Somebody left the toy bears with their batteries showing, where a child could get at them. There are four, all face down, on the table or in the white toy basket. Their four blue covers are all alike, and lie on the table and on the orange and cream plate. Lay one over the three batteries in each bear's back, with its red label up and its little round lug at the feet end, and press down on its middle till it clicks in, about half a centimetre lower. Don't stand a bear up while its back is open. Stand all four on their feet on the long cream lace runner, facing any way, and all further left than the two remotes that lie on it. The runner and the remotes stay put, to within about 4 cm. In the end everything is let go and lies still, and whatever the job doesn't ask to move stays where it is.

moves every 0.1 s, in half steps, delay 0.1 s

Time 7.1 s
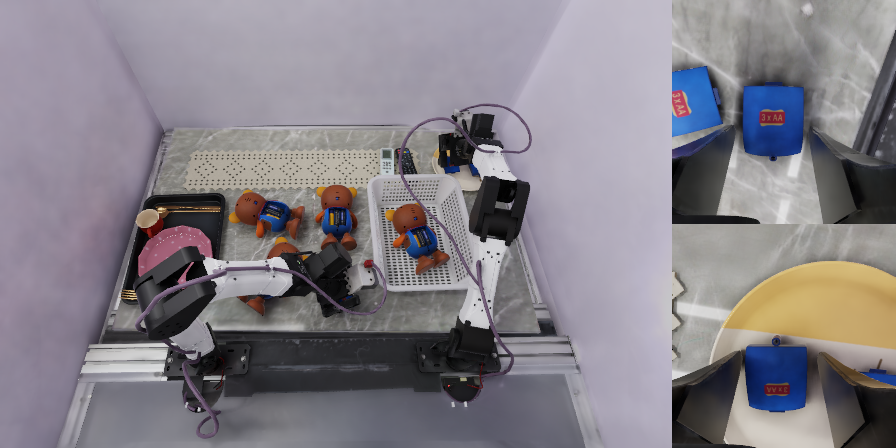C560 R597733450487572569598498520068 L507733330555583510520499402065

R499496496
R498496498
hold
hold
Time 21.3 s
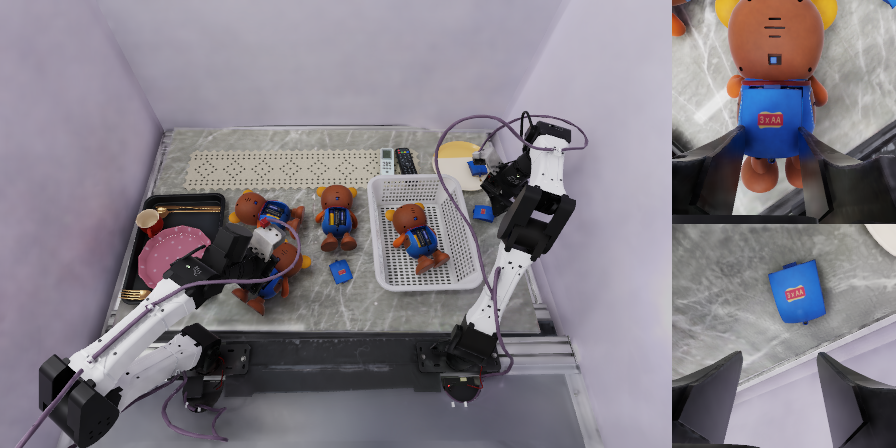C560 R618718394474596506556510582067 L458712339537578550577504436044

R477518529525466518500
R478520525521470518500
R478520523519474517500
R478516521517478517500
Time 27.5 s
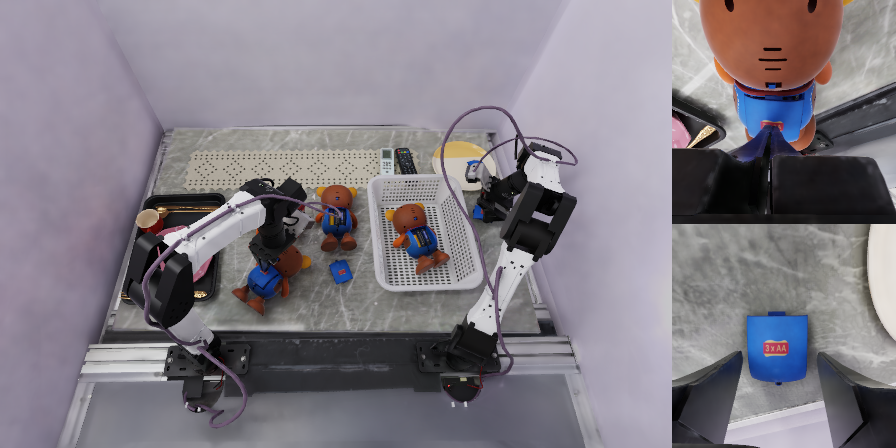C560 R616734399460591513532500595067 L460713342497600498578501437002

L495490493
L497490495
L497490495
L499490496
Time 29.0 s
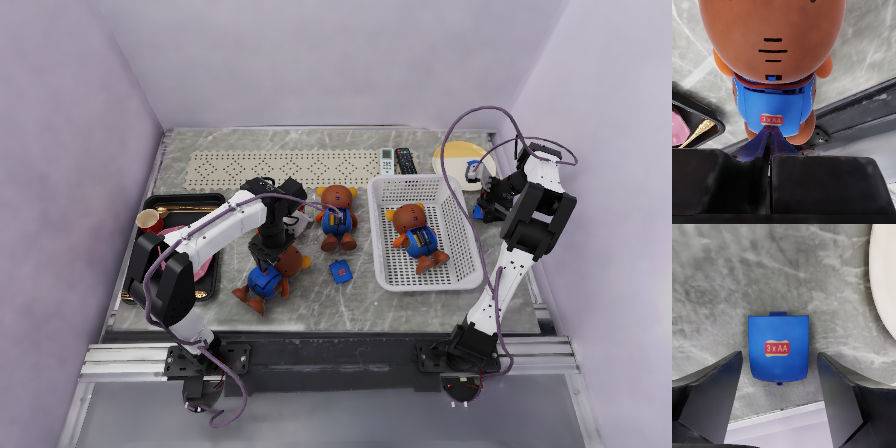C560 R616734399460591513532501595067 L460712341495600496578501438002

L499560496
L502552498
L502546498
L500544498
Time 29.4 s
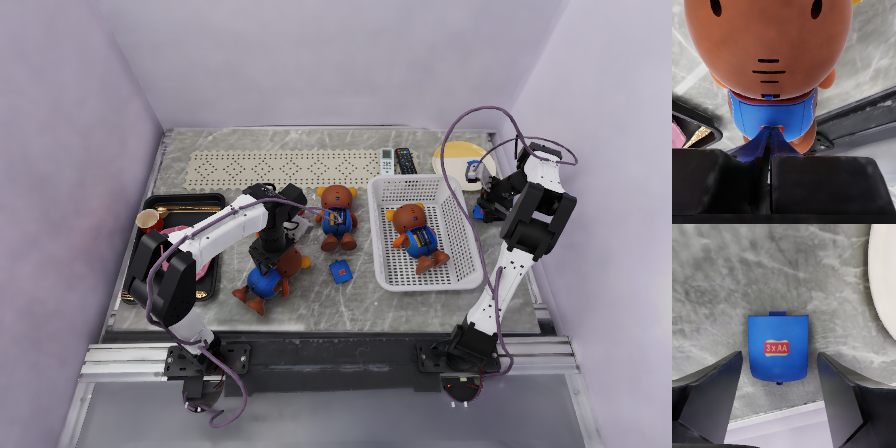C560 R616733399460591513532500595067 L459716341495600496578501438002

L502544498
L502524498
L500506498
L502488498
L502472498
L502468500498502498540
L504468503498502498540
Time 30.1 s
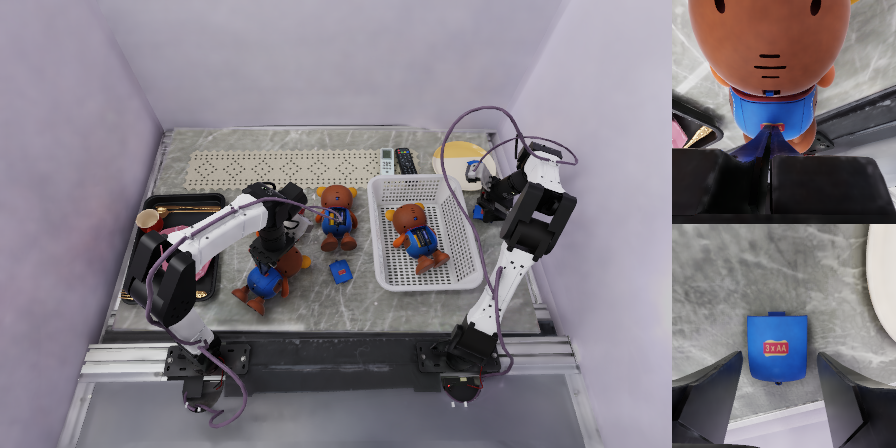C560 R616733399460591513532500595067 L460715341495600496578501438006

L502482500496502497540
L500492500496502499540
L502498500496502499540
L502500502498502500528
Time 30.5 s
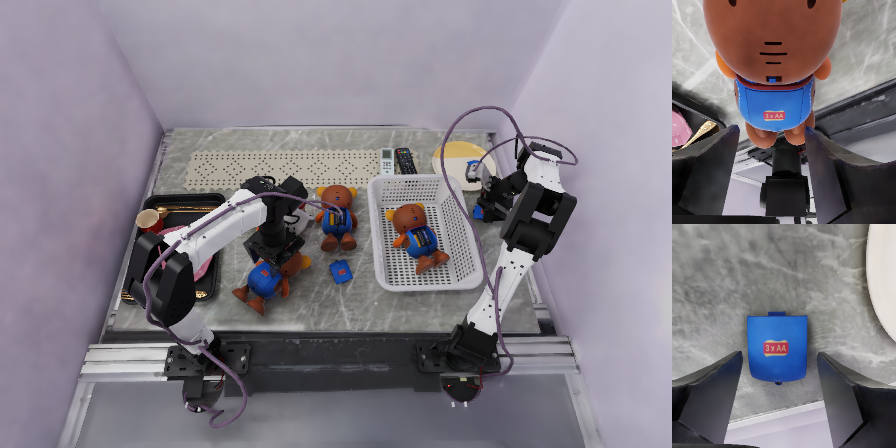C560 R616733399460591513532500595067 L461711342496600497578501438068

L502510502498502500508
L502518502
L502536502
L500548500
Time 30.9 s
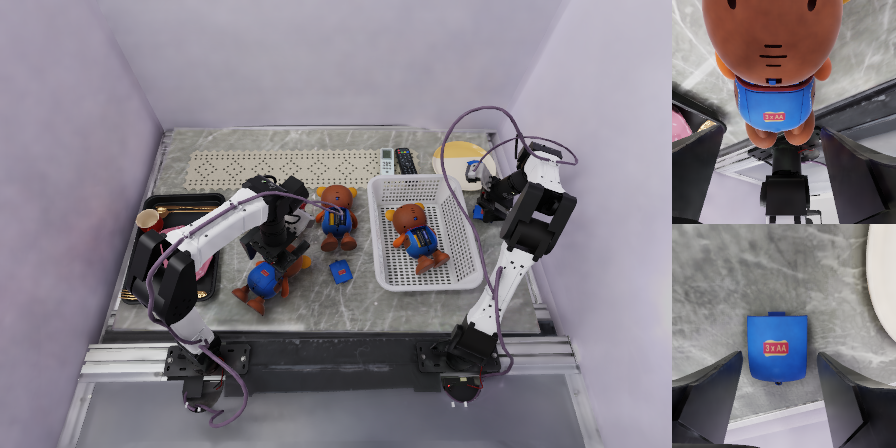C560 R616733399460591513532500595067 L461712342495600496578501438086

L498548498
L499550496
L500544500
L500544498
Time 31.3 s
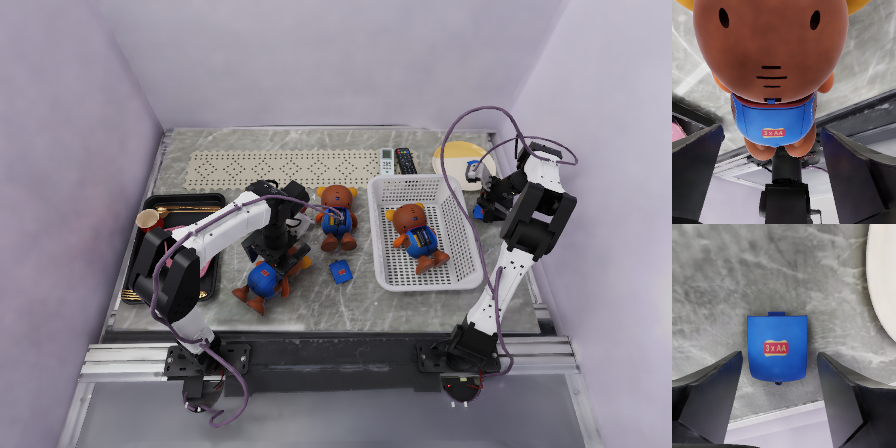C560 R616733399460591513532500595067 L461716343495600496578501438086

L498542498
L497536495
L499534496
L497534495
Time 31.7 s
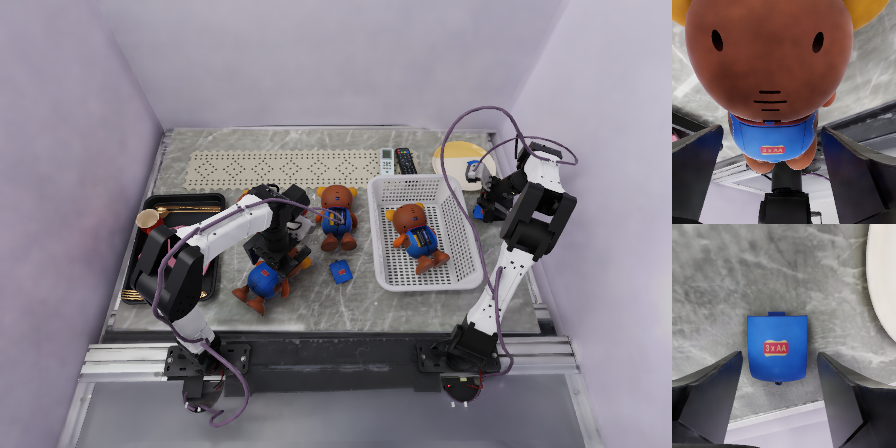C560 R616733399460591513532500595067 L461720343495600496578501438086

L497536495
L495532493
L497526493
L497520493
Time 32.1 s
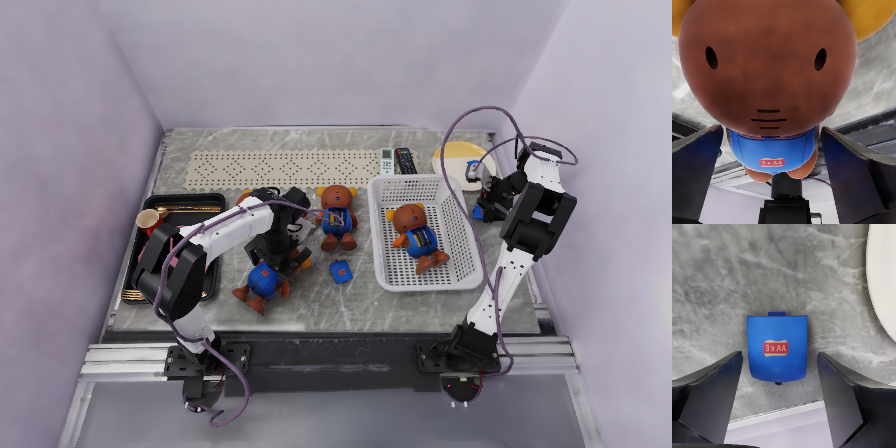C560 R616733399460591513532500595067 L461722343495600496578501438086

L495518493
L495516493
L495516491
L495514493
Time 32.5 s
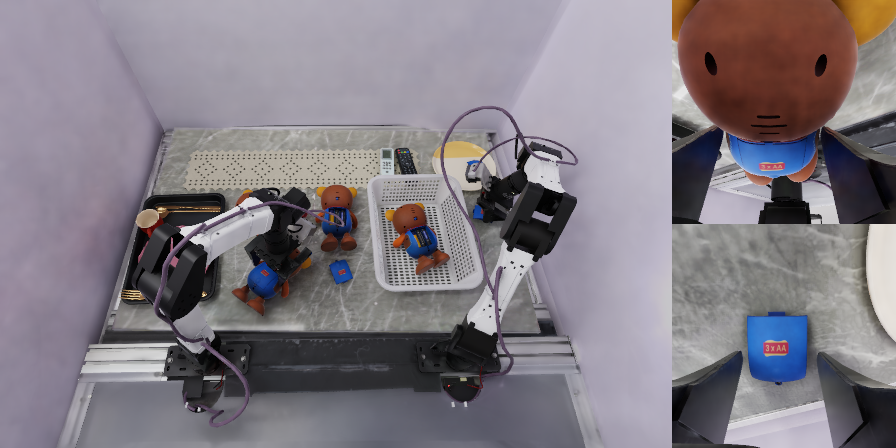C560 R616733399460591513532500595067 L461723343496600497578501438086

L497510495
L498504500
hold
hold
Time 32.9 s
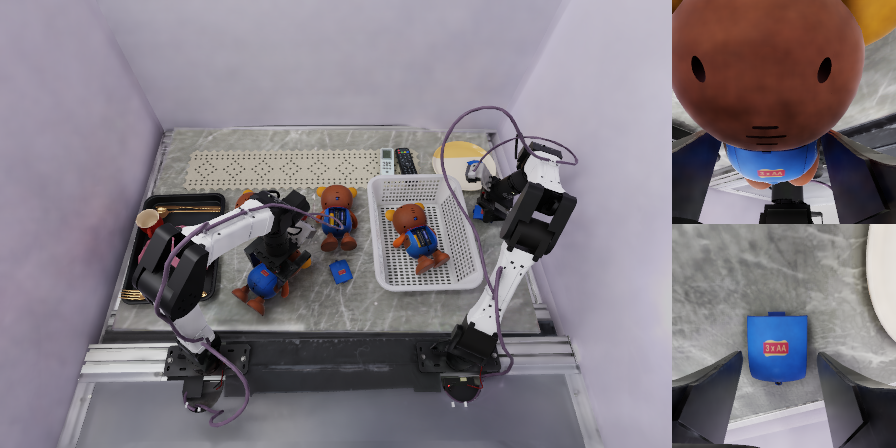C560 R616733399460591513532500595067 L461725342495600496578501437086

hold
R500500500500500500472 L500500498500500498460
R500500500500500500472 L500500498500500498460
R500500500500500500479 L500500500500500500460
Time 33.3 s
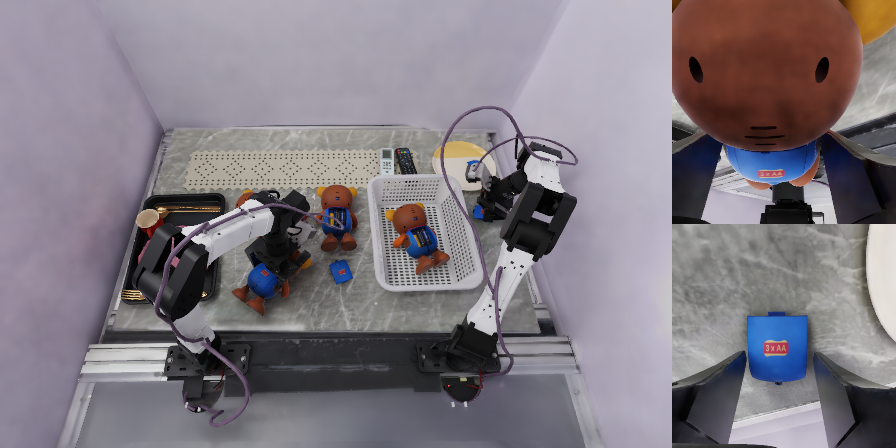C560 R616733399460591513532500595053 L461725342495600496577501437082

R500500500500500500495 L500500498500498500460
R500500500500500500495 L500500498500498500460
R500500500500500500495 L500500498500498500460
R500500500500500500505
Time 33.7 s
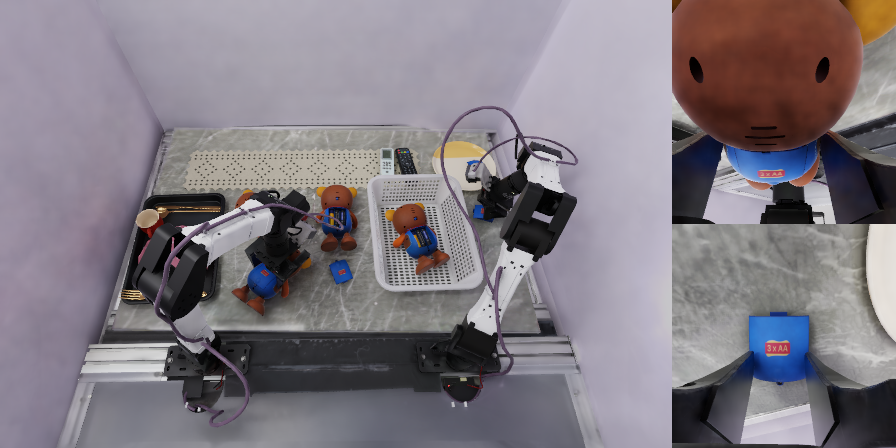C560 R616733399460591513532500595045 L461725342495600496577501436081

hold
R500494500
R500486500
R496466501500502498500 L500490500
R491450503 L500480500
R483432503501506494500 L500454500
R477414504501510492500 L502430500
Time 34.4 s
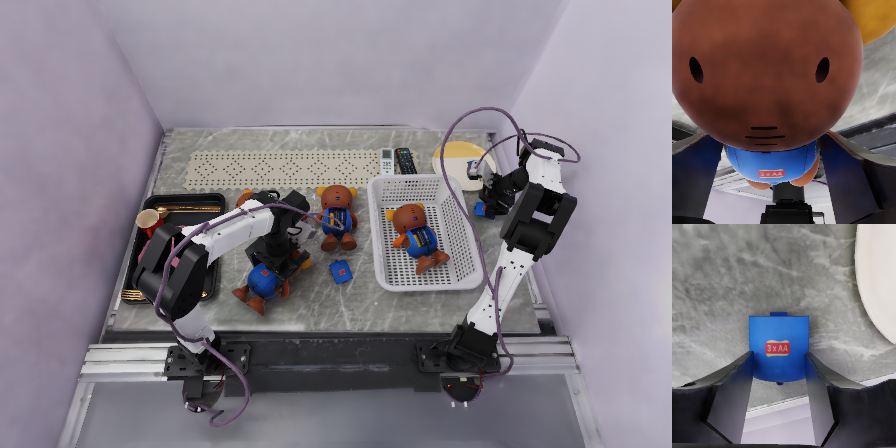C560 R616730400460591515532499595045 L461725342495600496577501436081

R465404504502512490500 L502402502
R461388504504512488500 L503380507
R463374502507514485500 L493380517511496496490
R466372496509516483500 L481386519517492497490
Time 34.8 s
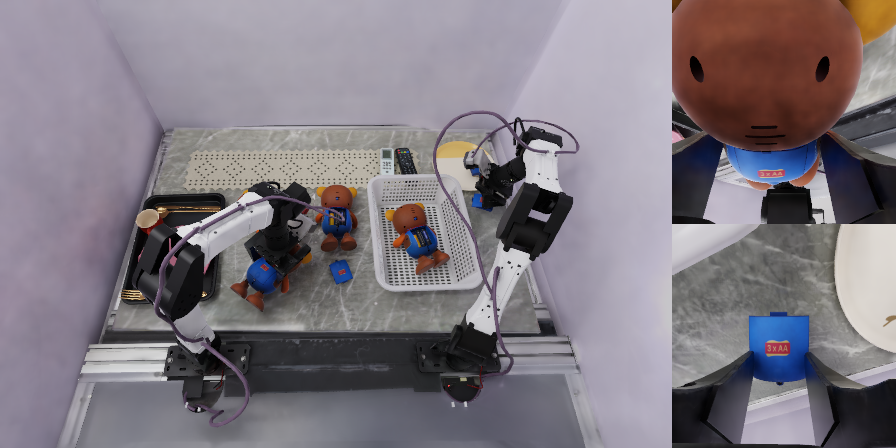C560 R611721403462591516535498594045 L462717344495600496577501436081

R465384490505520485500 L460402534527486496490
R460396487504522487500 L445410552537480496490
R449418491498526486500 L438420571547478498490
R439436492494530487500 L437424585553476499490
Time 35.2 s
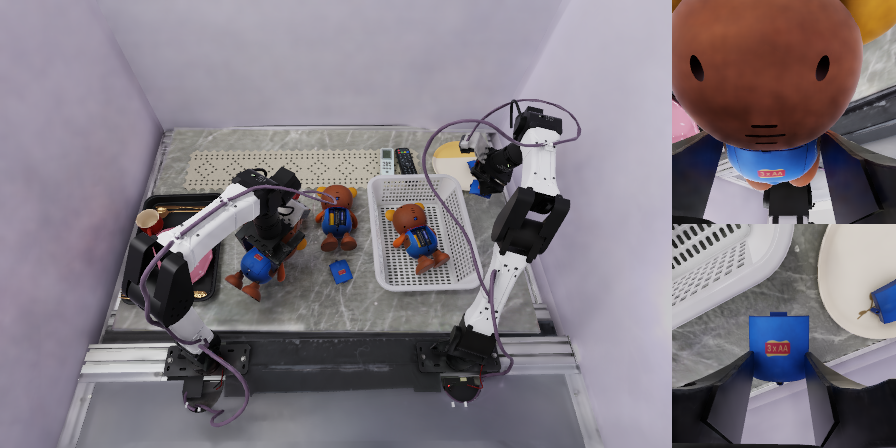C560 R605707404467592521540494591045 L458708347498600503582503442081

R426452496492534487500 L440426593559478498490
R421464497490538484500 L443428600561478496490
R422466495492540485500 L442428604565478497490
R424466495495544483500 L440430604565478499490
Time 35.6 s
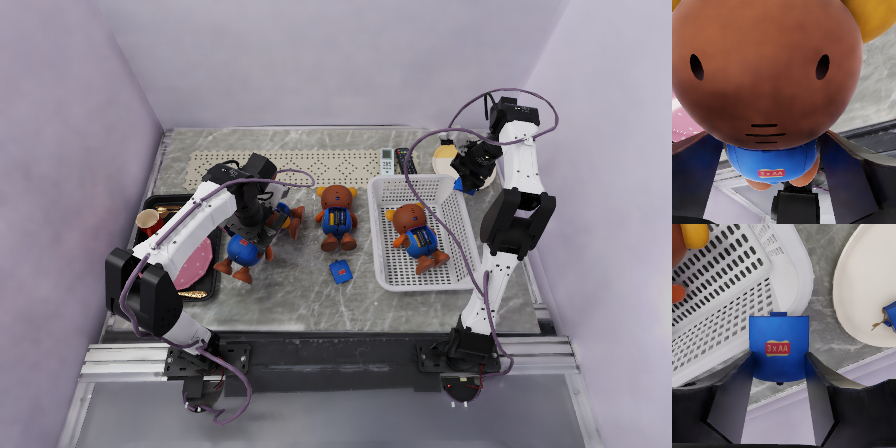C560 R591704403472594517549499587045 L449702357498598521588512455081

R425464498499546484500 L438432603565478501490
R427460500503546484500 L438430605567476501490
R427458502507546485500 L437426611569476501490
R427458502511546486500 L439418613573476500490
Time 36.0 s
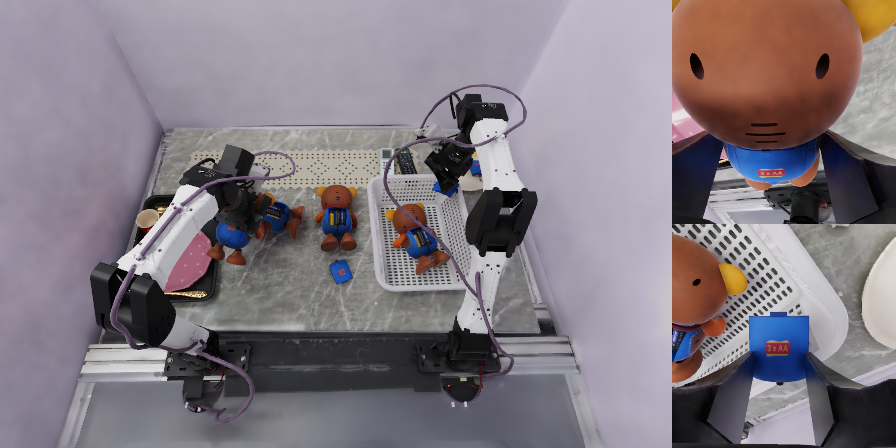C560 R577704402479597513561503579045 L441699367496592540593518468081

R425460502512546486500 L438412617575474500490
R425462502514546486500 L437406621577474501490
R425460500518546489500 L435398623579474501490
R453460504520538491500 L451404601567480501490
